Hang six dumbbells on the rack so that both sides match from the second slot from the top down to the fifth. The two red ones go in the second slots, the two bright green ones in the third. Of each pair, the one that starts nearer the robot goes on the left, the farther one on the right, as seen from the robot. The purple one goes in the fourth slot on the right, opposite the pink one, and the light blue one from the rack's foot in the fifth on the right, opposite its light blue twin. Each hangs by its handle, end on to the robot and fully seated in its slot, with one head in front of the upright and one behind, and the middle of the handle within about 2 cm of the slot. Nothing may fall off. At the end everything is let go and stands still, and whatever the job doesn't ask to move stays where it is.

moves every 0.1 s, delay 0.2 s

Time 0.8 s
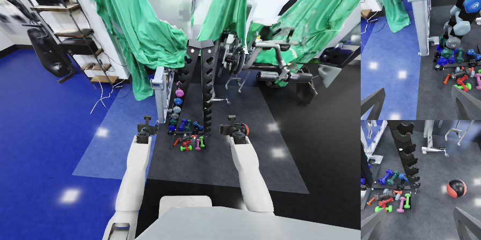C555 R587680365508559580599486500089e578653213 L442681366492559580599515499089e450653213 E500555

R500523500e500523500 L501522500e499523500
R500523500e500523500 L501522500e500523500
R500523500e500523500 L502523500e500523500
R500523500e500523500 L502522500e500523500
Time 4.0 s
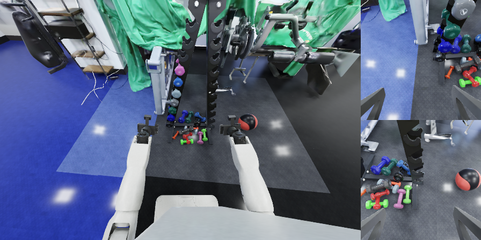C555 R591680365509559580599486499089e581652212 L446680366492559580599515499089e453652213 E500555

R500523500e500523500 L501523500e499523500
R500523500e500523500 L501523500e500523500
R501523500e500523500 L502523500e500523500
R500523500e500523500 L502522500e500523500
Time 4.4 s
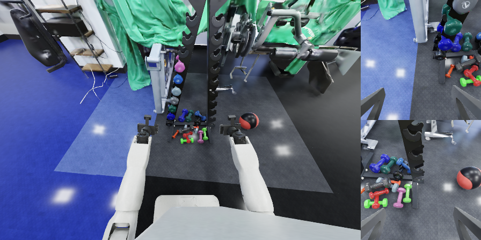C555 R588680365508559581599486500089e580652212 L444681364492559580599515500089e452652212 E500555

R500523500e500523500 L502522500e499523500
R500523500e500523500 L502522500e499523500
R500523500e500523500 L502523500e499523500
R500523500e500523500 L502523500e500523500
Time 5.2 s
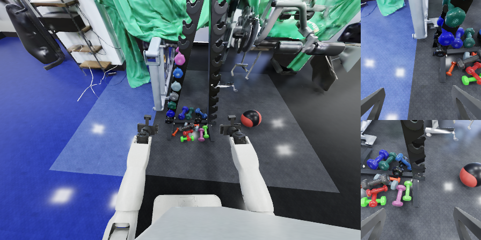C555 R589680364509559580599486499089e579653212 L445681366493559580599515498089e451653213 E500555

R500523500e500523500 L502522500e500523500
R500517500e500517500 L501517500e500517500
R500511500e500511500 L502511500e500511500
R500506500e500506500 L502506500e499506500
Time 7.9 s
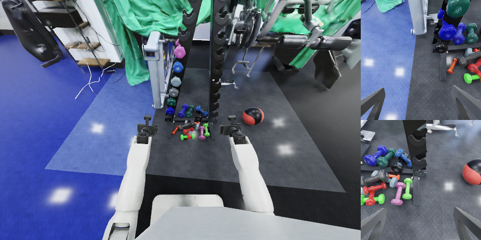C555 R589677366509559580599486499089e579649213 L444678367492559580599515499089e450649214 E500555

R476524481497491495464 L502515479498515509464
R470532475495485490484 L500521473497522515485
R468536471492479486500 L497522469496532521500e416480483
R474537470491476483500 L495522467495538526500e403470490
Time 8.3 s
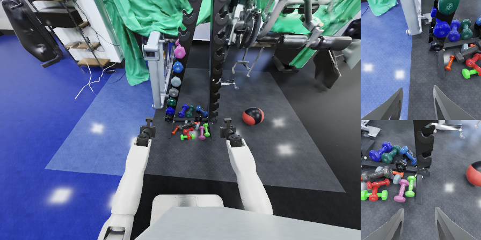C555 R580682362504560580598482508039e581649210 L447681363499559580597520487039e444648211 E500555

R475536471491474483500 L496520469495539526500e405466498
R490523483494485489500 L496519470494536524500e415466501
R488522484494485490500 L498521468493538525500e417462506
R492512493497490493500 L494520471494533522500e429465508
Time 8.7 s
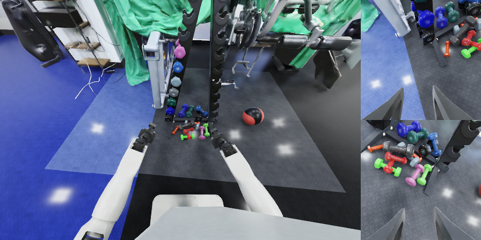C555 R567695351492568573586468539038e595646206 L447685357508562578586534463039e426644208 E500555

R480521484495485492500 L494521469493536523500e431461512
R492513492497491494500 L492516476494529519500e445467513
R480523483494485492500 L492517473494533521500e447465517
R473530479494482490500e512497512 L493519468492537522500e449462521
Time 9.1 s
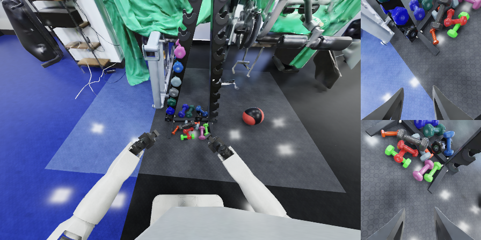C555 R559704344487574565572462558038e603644208 L450691348521571567557547433039e405634209 E500555

R464538472492477489500 L494521465491538521500e456464524
R464538473493478490500 L494522464490538520500e465468525
R464538472494477491500 L492519468489535517500
R469534478496476489500 L493516473490534515500
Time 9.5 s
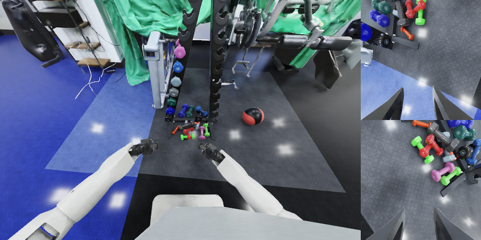C555 R546717332480583553548461579038e608642213 L451700333530584546507546411039e389622216 E500555

R470533479496475488500 L496516475490534513500
R469532482496474488500 L498516476490535513500
R469531482496472487500 L499515478490535513500
R468530483497471486500 L500514479491536513500
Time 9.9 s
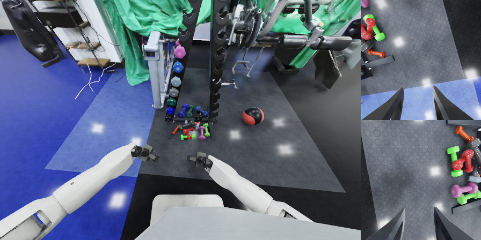C555 R531732319477590537511464593038e608642222 L451708319526595515453527416039e383615225 E500555

R466528485497472487500 L502514481492537512500
R466528486498476489500 L504514480494533511500
R465527486498480491500 L504515480495528510500
R472521489499488494500 L503513482496518506500
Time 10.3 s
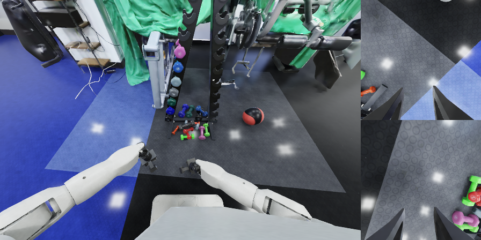C555 R519746308482596523467472590038e602642234 L450715307509599492414504450039e385615233 E500555

R478517490500494497500 L504512484498511503500
R488508497 L500507492499504501500
R498505499 L499503497
R502502500
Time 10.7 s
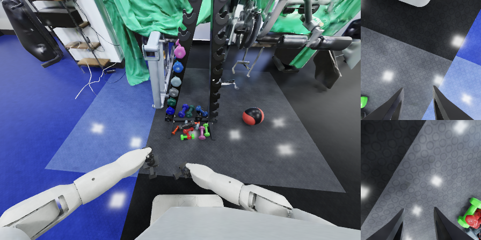C555 R508753302486597519451476584038e592644239 L451719300498599487404495472039e387617235 E500555

R502502501 L500502499
R502502501 L500502499
R502501501
R501502500
R501502501
hold
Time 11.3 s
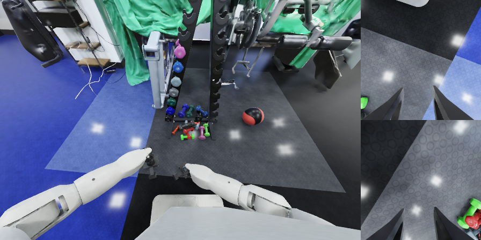C555 R508754302486597519451476584038e592644239 L451720300498599487404495472039e387617235 E500555

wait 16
B505500500
B510499500
B515498500
B518498499
B520497499
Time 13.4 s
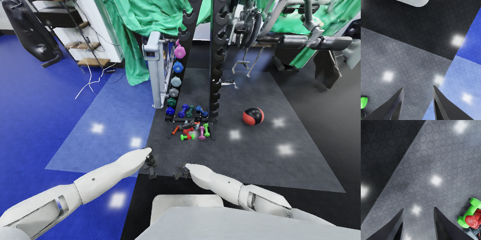C555 R508754303486597519451476584038e592644239 L451720300498599487404495472039e387617236 E500555

B520497499
B520496500
B520496500
B520496499
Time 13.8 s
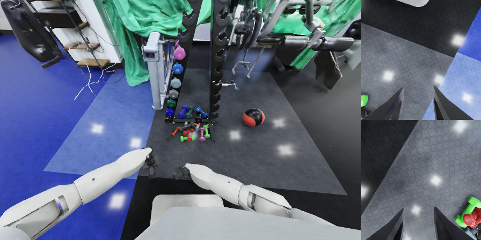C555 R506757299486597519451476584038e589647235 L449723297498599487404495473039e384620232 E500555

B520497499
B520497500
B520497500
B520497499
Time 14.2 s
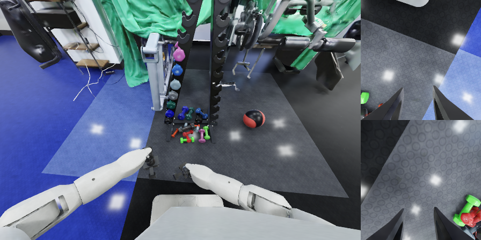C555 R508755305486597519451476584038e592645241 L451721302498599487404495472039e387618237 E500555

B520496499
B520496499
B520496499
B520496499
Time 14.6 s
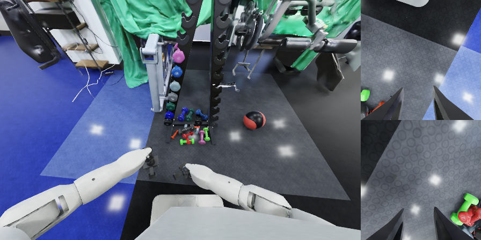C554 R507754302486597519450476583038e591644239 L450720299498599487404495471039e386618234 E500555

B520497499
B520497499
B520497499
B520497499
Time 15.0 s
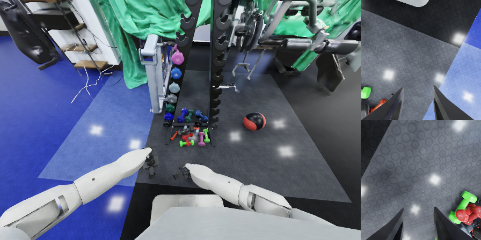C555 R506756301486597519451476584038e590645238 L449721299498599487404495472039e385619234 E500555

B521496499
B521496499
B520496499
B520496499
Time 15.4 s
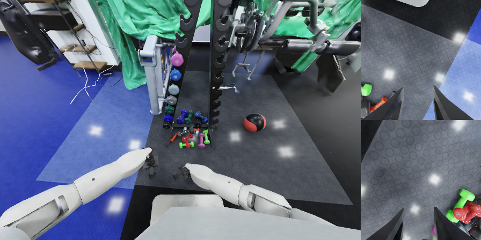C555 R505757302486597519450476583038e589647239 L448722299498599487404495472039e384620234 E500555

B520497499
B520497499
B520497499
B520496499
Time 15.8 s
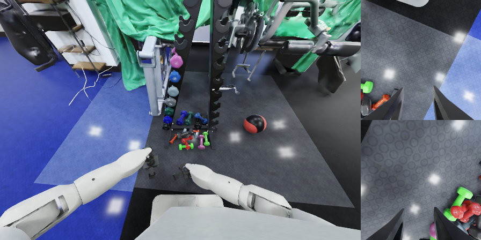C555 R505756305486597519451476584038e588645241 L448721303498599487404495472039e383619238 E500555

B520496500
B520496500
B520497499
B520497499
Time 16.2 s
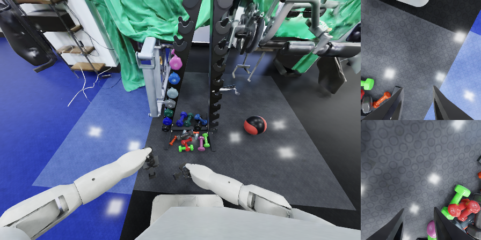C555 R509756299486597519450476583038e593646236 L452722297498599487404495472039e389619231 E500555

B520497499
B520496499
B521496499
B520496499
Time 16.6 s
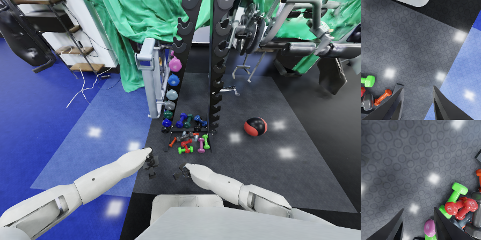C556 R505757299486597519451476584038e589647235 L448723296498599487404495472039e384620231 E500555

B521497499
B520497499
B520497499
B520496499
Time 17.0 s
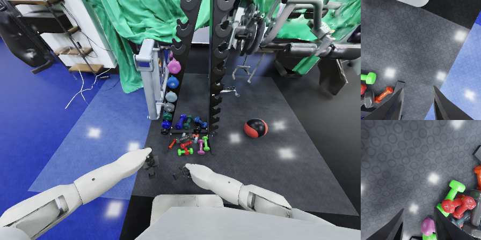C555 R510756301486597519450476583038e593646238 L452722298498599487404495471039e389619232 E500555

B520496499
B520496499
B520497499
B520497499
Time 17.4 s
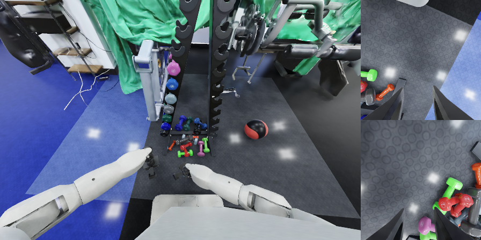C555 R507759301486597519451476584038e590649237 L450725298498599487404495472039e385622233 E500555

B521497499
B521496499
B521496499
B520496499
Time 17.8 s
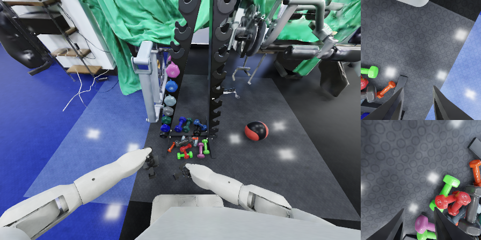C556 R508758301486597519450476583038e591648237 L450724298498599487404495472039e387622233 E500555

B520497499
B520497499
B520497499
B520496499
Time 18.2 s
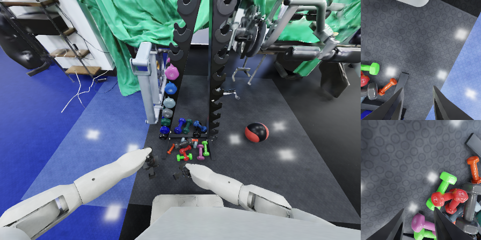C555 R507756298486597519450476583038e591645235 L450721295498599487404495471039e387619229 E500555

B520496499
B520496499
B520497499
B520497499
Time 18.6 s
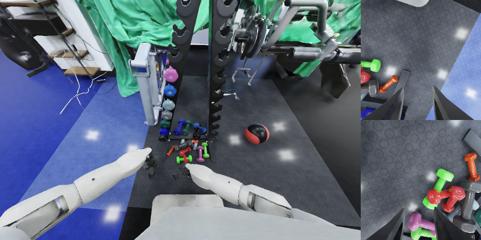C555 R513756299486597519450476583038e597646236 L456721296498599487404495471039e392619230 E500555

B520497499
B520496499
B520496499
B520496500
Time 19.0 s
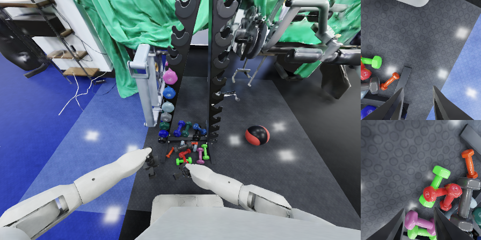C555 R509756301486597519452476584038e591646237 L451722299498599487404495473039e386619235 E500555

B520497500
B521497499
B521497499
B521496499
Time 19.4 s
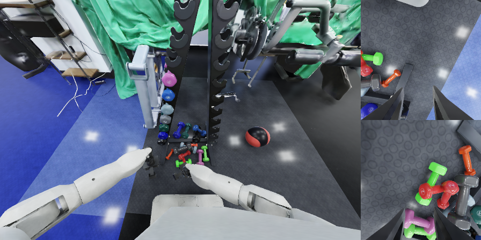C554 R512758303486597519449476583038e597648241 L455724300499599487405495471039e392621234 E500555

B520496499
B520496499
B520497499
B520497499
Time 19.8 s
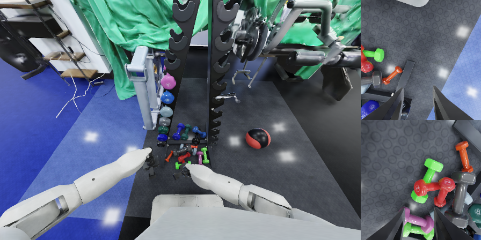C555 R506755301486597519451476584038e589645237 L449721299498599487404495473039e385618234 E500555

B520497499
B520496499
B520496499
B520496499
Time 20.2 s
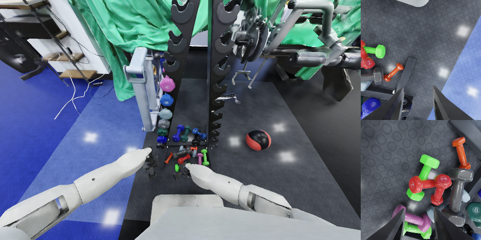C555 R508755302486597519450476583038e592645239 L451721299498599487404495472039e387619234 E500555

B520497499
B520497499
B520497499
B520497499
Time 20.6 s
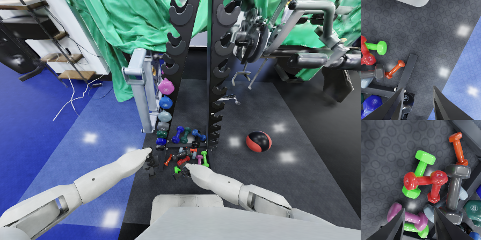C555 R508758299486597519451476584038e591647235 L450723297498599487404495473039e386621233 E500555

B520496499
B520496499
B520496500
B520497499
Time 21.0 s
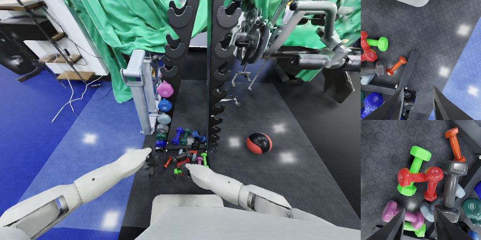C556 R509759299486597519450476583038e593649236 L452724296498599487404495471039e389622231 E500555

B520497499
B520497499
B520496499
B520496499
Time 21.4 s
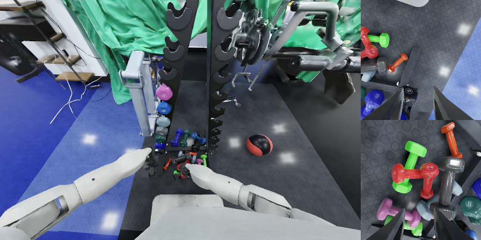C555 R508756301486597519450476583038e592646238 L451722298498599487404495471039e388620233 E500555

B520496499
B521497499
B521497499
B521497499
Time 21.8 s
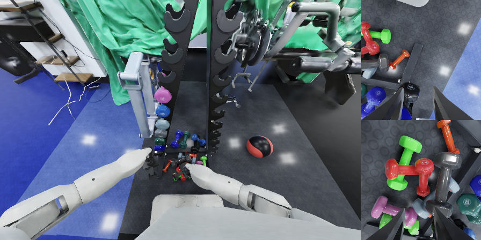C554 R509753308486597519450476583038e592643245 L452719305498599487404495471039e388616239 E500555

B520497499
B520496499
B520496500
B515497500
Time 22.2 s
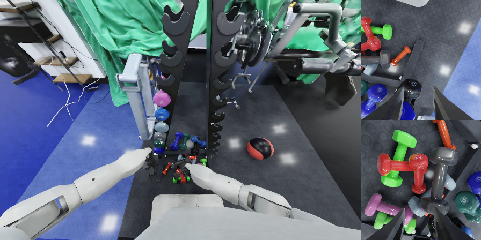C555 R506756300486597519451476584038e589646236 L448722298498599487404495473039e384619234 E500555

B510498499
B506499500
hold
hold
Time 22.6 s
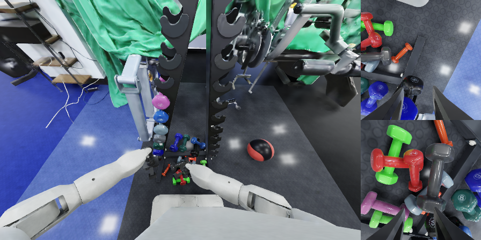C556 R507756299486597519451476584038e591646236 L450722297498599487404495472039e386619232 E500555

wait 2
R500508500e500508500 L500509500e500508500
R500515500e500515500 L500516500e500515500
R500521499e500521500 L499521500e500521500
R500522500e500523500 L499522500e500523499
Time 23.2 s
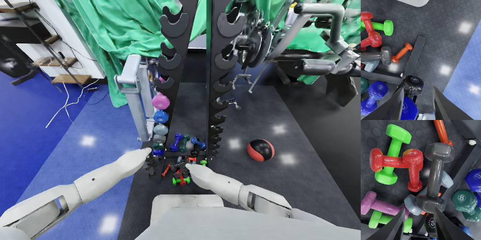C556 R508760297486597519450476584038e591650234 L451725295498599487404495472039e387623230 E500555

R500523500e500523500 L500523500e500523500
R500523500e500523500 L501523501e500523500
R500522500e500523500 L500523500e500523500
R500522500e500523500 L500523499e500523500
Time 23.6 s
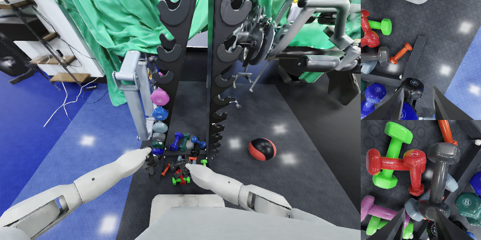C555 R515756302486597519451476584038e598646238 L458721300498599487404495472039e394619235 E500555

R500523500e500523501 L500523500e499523500
R500517500e500517501 L500517500e500517500
R500511501e500511500 L500511500e500511500
R500506500e500507500 L500506499e500506500
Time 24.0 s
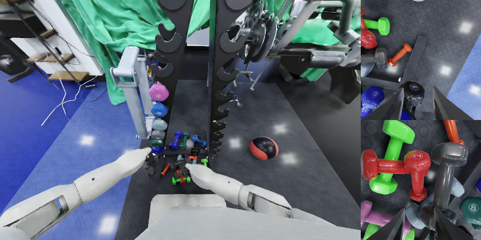C555 R507757298486597519450476583038e590646235 L449722296498599487404495471039e386619230 E500555

R499504500e500506500 L500505500e499505500
R498503500e501506500 L501505500e499506500
R498504500e501507500 L502505499e499506500
R498504500e502508500 L502505499e498507500
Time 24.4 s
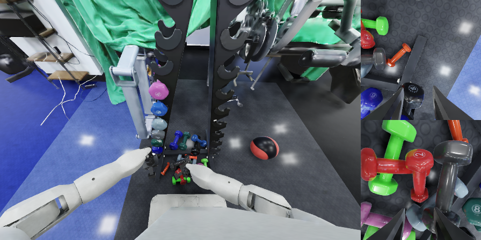C555 R506757304487597519451477584038e589646240 L447722302498599486404494472039e384619237 E500555

R500505500e501508500 L500505500e499507500
R500504500e501506500 L501505500e499506500
R500504500e501506501 L500505499e499505500
R499504500e501506501 L500504499e498505500
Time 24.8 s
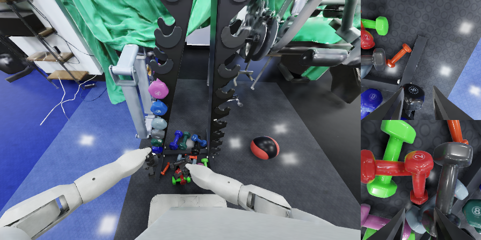C555 R504757303486597520451476584038e586647239 L446723301498599486404494472039e382620236 E500555

R500504500e502507500 L501504499e498506500
R500505500e501507500 L500505500e499506500
R500505499e501506500 L500505500e500506500
R500504500e501506500 L500505500e499505500
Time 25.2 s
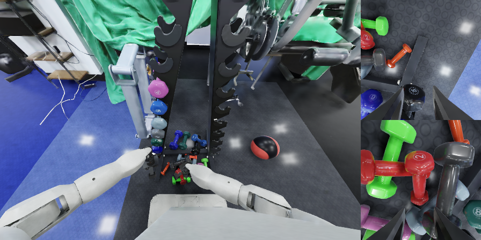C555 R504757303486597520451476584038e586647239 L446723301498599487404495472039e382620236 E500555

R500504500e502506500 L501505499e499506500
R499504499e502507501 L500505499e498506500
R500505500e501507500 L500505500e499506500
R500504500e501506500 L501505500e499505500
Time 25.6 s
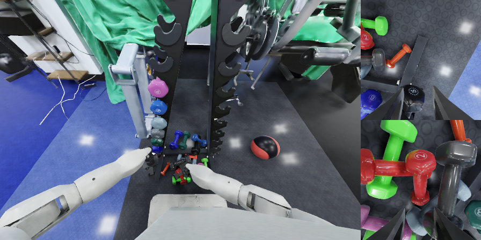C555 R504758303486597520451476584038e586647239 L446723301498599486404494472039e382620236 E500555

R500503499e501505500 L501503500e499504500
Re501504500 Le499503500
R501502500e502504500 Le498503500
R500502499e502504500 L500502500e498503500
R500502500e502504501 Le498503500
R500502500
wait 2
